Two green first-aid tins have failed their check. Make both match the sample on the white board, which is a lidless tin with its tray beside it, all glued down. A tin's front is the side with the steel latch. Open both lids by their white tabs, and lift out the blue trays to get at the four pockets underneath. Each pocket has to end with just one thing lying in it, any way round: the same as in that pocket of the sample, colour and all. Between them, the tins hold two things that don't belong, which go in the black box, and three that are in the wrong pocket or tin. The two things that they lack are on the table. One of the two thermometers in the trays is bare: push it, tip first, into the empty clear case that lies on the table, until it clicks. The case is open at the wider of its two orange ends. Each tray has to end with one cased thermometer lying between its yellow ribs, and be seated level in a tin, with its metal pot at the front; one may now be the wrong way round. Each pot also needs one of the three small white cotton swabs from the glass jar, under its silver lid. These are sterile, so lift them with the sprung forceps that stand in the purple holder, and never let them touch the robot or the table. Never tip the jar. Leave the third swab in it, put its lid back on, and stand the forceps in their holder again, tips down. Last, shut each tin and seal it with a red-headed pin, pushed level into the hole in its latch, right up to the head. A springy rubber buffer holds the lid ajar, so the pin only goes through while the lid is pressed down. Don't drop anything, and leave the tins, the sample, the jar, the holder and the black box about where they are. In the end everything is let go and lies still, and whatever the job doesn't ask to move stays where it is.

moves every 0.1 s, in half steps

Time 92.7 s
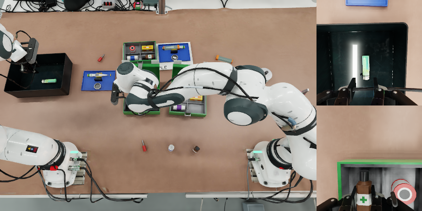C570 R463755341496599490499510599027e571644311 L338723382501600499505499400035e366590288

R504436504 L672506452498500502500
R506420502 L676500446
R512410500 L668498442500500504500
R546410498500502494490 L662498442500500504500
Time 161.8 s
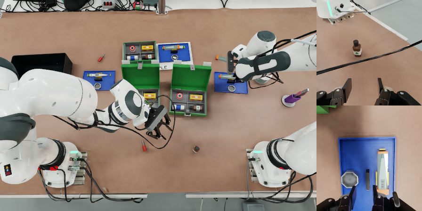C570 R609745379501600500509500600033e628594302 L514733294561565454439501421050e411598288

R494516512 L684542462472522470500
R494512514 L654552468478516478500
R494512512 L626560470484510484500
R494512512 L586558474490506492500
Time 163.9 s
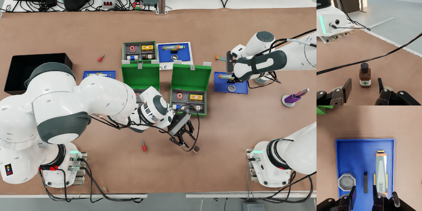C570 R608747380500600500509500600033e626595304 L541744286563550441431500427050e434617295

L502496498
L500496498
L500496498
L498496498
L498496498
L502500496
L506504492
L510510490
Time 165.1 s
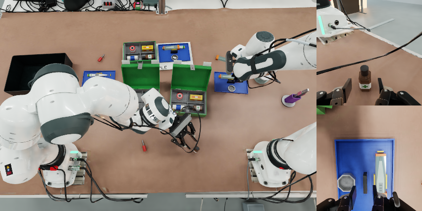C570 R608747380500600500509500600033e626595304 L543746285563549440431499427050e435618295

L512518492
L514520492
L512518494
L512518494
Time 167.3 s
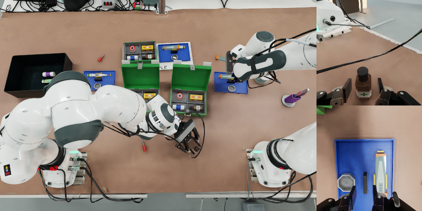C570 R608747380500600500509500600033e626595304 L549753279563549440431499427049e441625293

L498504504504498502460
L498504502504498502460
L498502502502498500467
L498502502502500500473
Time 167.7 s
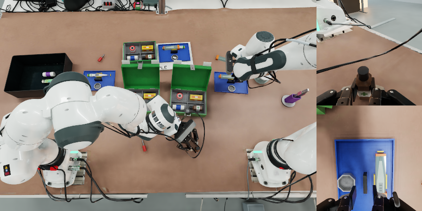C570 R608747380500600500509500600033e626595304 L549753280563550441432500427026e441625292

L496502502502500500473
L496502502502500502473
L496502502
L496502502
L496502502
L496502502
L496502502
L496502502
L496502502
L496502502
L496502502
L496502502
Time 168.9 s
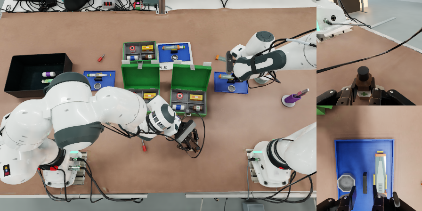C570 R608747380500600500509500600033e626595304 L549753280563550441432500427026e441625292

L496502502
L496502502
L496478502
L496454502
L490424502502498502490
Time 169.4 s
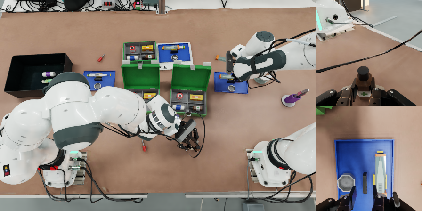C570 R608747380500600500509500600033e626595304 L549753281564551442433500426026e441624292

L482396498502500504490
L438404518514492524490
L396424540526482542490
L364444556532474554490
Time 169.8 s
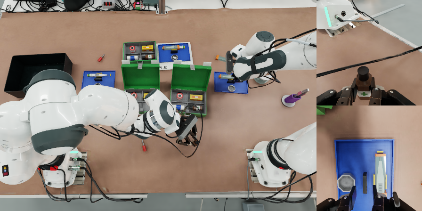C570 R608747380500600500509500600033e626595304 L544743288560566454439499421026e433613287

L350454560534472558490
L366466548526476552490
L390474540520482542490
L410484534514484536490
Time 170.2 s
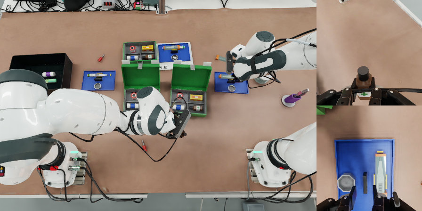C570 R608747380500600500509500600033e626595304 L527738298545586474452498412026e422603281

L420490534512486536490
L426492536510486536490
L430490536510486536490
L430490534508486536490
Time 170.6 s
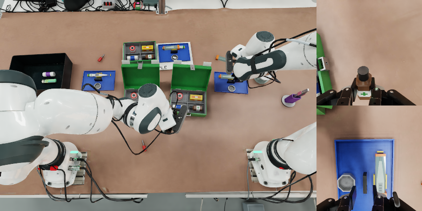C570 R608747380500600500509500600033e626595304 L518738307530594485461498408026e418600278

L428490532508486538490
L412488552508482550490
L398486572510476562490
L392480596510472572490
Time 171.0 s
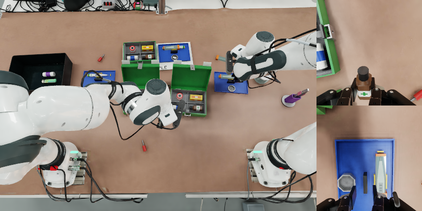C570 R608747380500600500509500600033e626595304 L505737316507600493472495404026e417600278

L398478612510468576490e544530518
L410482626510468578490e578556526
L416492636508468582490
L436520620506474570490
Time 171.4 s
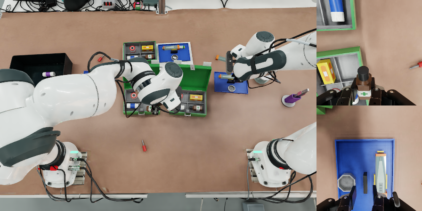C570 R608747380500600500509500600033e626595304 L490732332473596493492490401026e422604281

L452544602506482560490
L472556564506490540490
L484552534504496528490
L490534514502500518490
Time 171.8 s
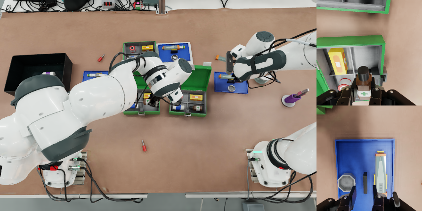C570 R608747380500600500509500600033e626595304 L486740342457590494500493400026e434614283

L492516504498500512490
L492502500496500508490
L492498498496500508490
L490496498496500508490
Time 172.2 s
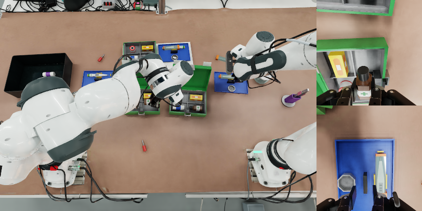C570 R608747380500600500509500600033e626595304 L486742342456589495500494400026e436616283

L488498498496498508490
L488498498496498508490
L488498498496500508490
L488498498494500508490
L488498498494500508490
L488498498494500508490
L488498498496500508490
L488500498496500508490
L492500500496500506490
L492502502496500506490
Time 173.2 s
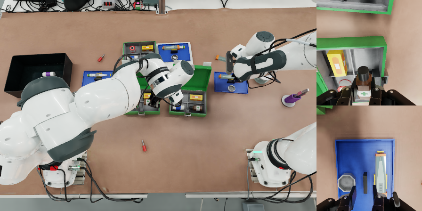C570 R608747380500600500509500600033e626595304 L486741342455589494500493400026e436616283

L492502502496500506490
L494502502
L494502502
L494502502
L494502500
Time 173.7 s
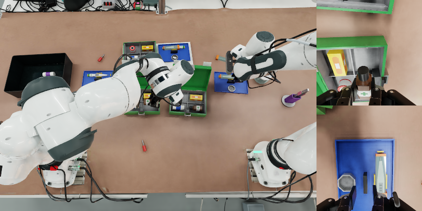C570 R608747380500600500509500600033e626595304 L486741342455589493501493400026e436617284

L494502500
L496502502
L496502502
L496502502
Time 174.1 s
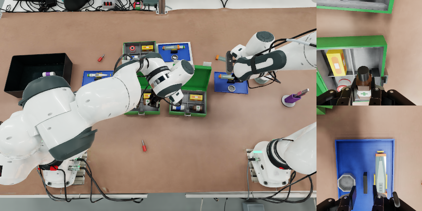C570 R608747380500600500509500600033e626595304 L486741342454588493501492400026e437617284

L496500502
L496500502
L496500502
L494500502
L494502502
L496502502
L496500502
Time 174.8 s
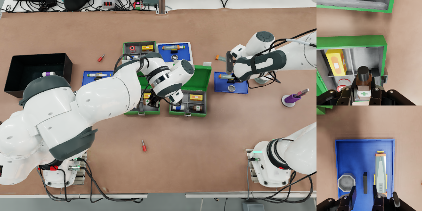C570 R608747380500600500509500600033e626595304 L485741342453588492501492400026e437617284

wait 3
L496500502
L498500504
L498500504
hold
